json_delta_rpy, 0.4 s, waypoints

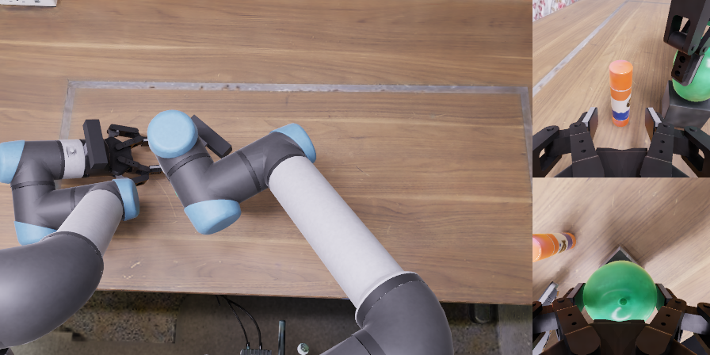R 493 198 105, 0 0 -100, -64 -77 0, 70. L 569 284 74, 24 -83 -50, -96 -28 0, 50. Camera 158 49 1246, 30 0 -95, 2 -100 0

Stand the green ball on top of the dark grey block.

{"right": {"position": {"x": 0.4, "y": -1.7, "z": -0.5}, "grip": 1.00}, "left": {"position": {"x": -0.1, "y": 0.0, "z": 0.1}, "rotation": {"roll": 0.1, "pitch": -0.1, "yaw": 0.0}}}
